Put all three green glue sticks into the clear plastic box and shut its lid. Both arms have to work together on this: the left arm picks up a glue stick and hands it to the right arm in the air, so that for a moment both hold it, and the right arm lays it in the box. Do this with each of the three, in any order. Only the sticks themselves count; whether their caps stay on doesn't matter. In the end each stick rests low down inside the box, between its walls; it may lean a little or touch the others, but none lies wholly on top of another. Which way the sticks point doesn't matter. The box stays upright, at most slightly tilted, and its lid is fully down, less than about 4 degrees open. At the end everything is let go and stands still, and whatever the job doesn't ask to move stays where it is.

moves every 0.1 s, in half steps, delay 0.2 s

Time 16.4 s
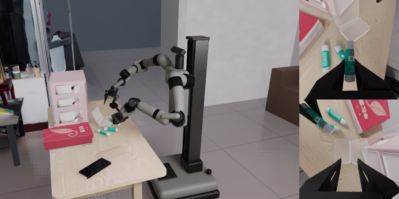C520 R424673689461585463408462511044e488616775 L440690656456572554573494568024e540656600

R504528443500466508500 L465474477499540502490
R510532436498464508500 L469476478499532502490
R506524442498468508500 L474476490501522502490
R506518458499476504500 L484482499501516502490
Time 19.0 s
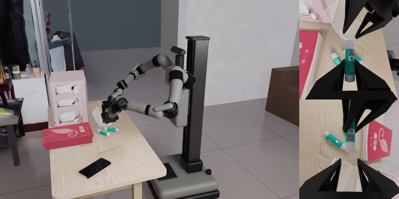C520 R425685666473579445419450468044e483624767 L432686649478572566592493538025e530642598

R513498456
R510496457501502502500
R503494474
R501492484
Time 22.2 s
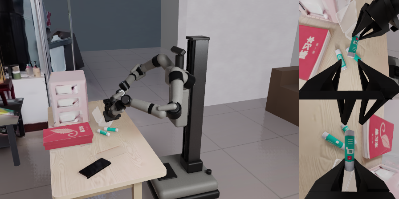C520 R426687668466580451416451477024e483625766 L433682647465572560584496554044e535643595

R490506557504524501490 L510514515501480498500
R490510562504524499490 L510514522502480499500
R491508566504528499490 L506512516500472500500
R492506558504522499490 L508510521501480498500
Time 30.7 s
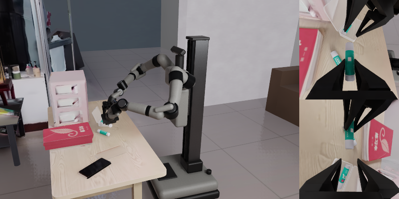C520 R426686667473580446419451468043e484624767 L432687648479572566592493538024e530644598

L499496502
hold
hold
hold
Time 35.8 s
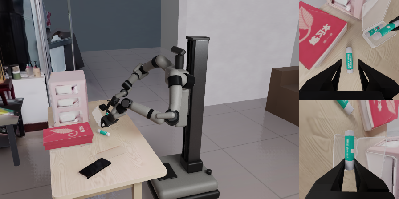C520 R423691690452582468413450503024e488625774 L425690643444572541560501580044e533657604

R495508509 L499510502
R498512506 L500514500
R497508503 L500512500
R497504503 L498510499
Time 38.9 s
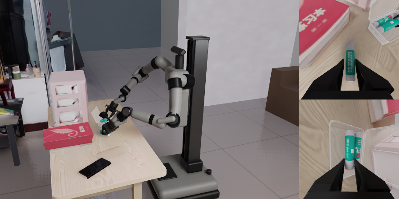C520 R419702693451582471414450504029e488631772 L424703643442571539556501583028e535663608

L502502499501500498488
L501502498500500500488
R504492501 L501494498
R506486502 L502488499
R515470500500498500500 L502464501
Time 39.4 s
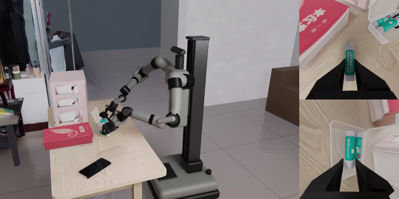C520 R419702694451582472413450505032e488631772 L424703643442571539556501583024e535663607

R520458504 L502446501501502498490
R515454484500488500512 L503440505502514501490
R512460460496476499512 L502442507501526502490
R507464440494466500508 L510458509502532501490
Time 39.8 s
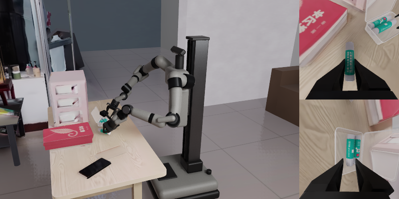C520 R423697692452582470413451503034e488629773 L425699644445573541558499581024e534661606

R502466436496464501500 L513464512502536499490
R500480458498476501500 L509478505500524500490
R503480459496480501500 L504478499499520502490
R505484460496478499500 L507480506500522500490
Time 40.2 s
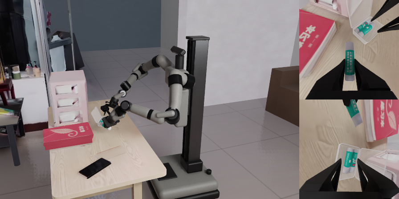C520 R424690682460581458414451487043e487625772 L428692647456572554574496567024e533653601

R501482459498478499500 L505478504500520500490
R499482466498484501500 L501478502499516502490
R499484473498486501500 L503482503499516502490
R500488479498488501500 L505484504499516502490
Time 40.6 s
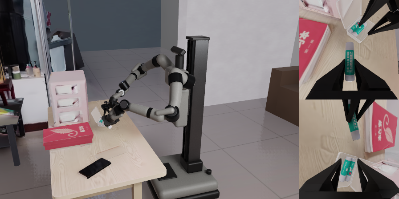C520 R425688674467581451416451476043e485624770 L429690648464572560583494556024e532649599

R497488482498492501500 L504482501499514502490
R499488483500492500500 L502482501499514502490
R499488483500492500500 L502486501499514502490
R498486487498492501500 L501486502499510502490
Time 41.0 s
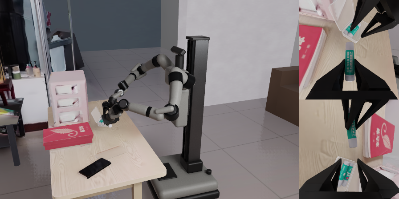C520 R426687670471580447418451471043e484625768 L431688649471572564588494547024e531646599

R498490493 L503486503500510500490
R496496499 L503484503500514500490
L499486502499508502490
R498496499 L496488501
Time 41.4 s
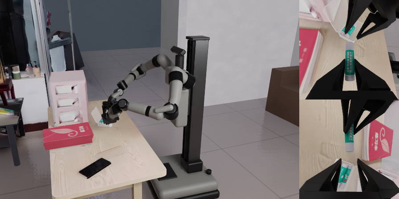C520 R426686668473579445419451468043e484625768 L432687650477571566591492540024e530645598

R501494498 L497490503
R501496498 L497490503
R498496499 L497490503
R498496499 L497490503
R498496499 L498492501
L498494499
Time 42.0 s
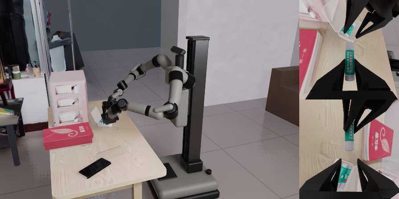C520 R425686668473580446419451468043e484625768 L432687650479572566592492538024e530644598

L499494502
L499496502
L499496502
hold
hold
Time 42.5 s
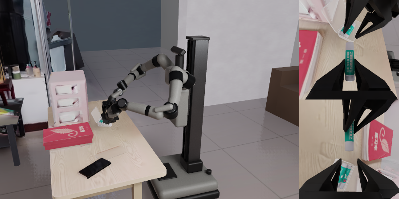C520 R425685668473579446419451468043e484625767 L432687650479572566592492538024e530644598

R502500494
R505500489
R510504472
R514508460502500501500
R518510453
R517508457
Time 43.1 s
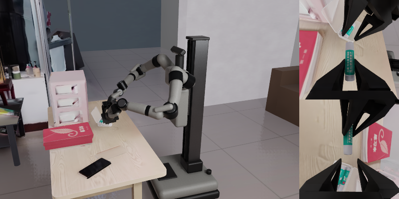C520 R426685664473579445419450468043e482626765 L432687650479572566592492538024e530644598

R508504473
R506504485
R503504497
R501504502
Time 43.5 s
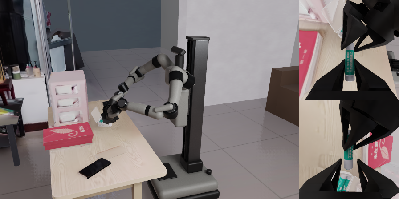C520 R428686656474579445420450467043e480629760 L432686650479572566592492538024e530644598

R501504502502500501468
R501504504502500501468
R501504502502500501481
R499502502502502501488
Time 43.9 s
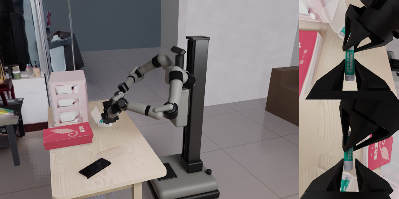C520 R429687656474580446420451467028e480629760 L432686650478572566592493538024e530644598

R499502502502502501488
R499502502500500500488
hold
hold
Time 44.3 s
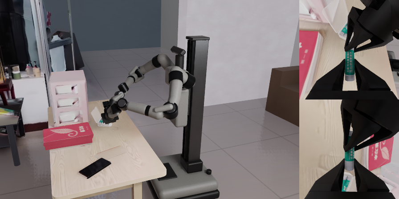C520 R429687656473580446420451466024e480629760 L432686650478572566592493538024e530644598

L500500500500500500521
L500498500500500500521
L500498500500500500516
R502496499
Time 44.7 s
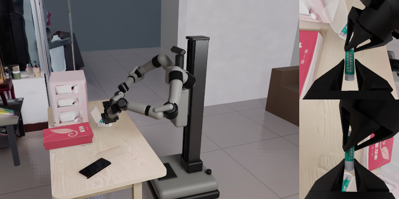C520 R428687656473580446420451467024e480629760 L432686650478572566592493538036e530644598

R502496499
R502498499
hold
L501496496
L502492492
R498498508 L507480483
R494498515 L509470469
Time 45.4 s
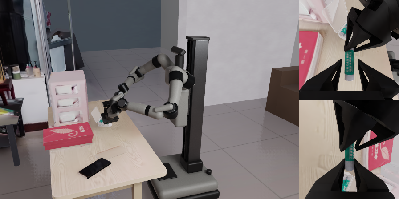C520 R428687656473580446420450466024e480629760 L432686650478572566592493538044e530643598

R492500527502504499490 L519470449
R491498533503506497490 L530474438
R492496521 L524486453
R492496527504510493490 L530498454
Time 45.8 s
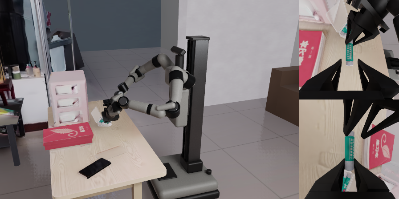C520 R428688659473580447419451467024e481628761 L434680643478571566593494537044e533640595

R498498537506516485490 L537498450
R497498539508516486490 L535498443
R496494543510518486490 L522500459
R501494548512522481490 L517500484
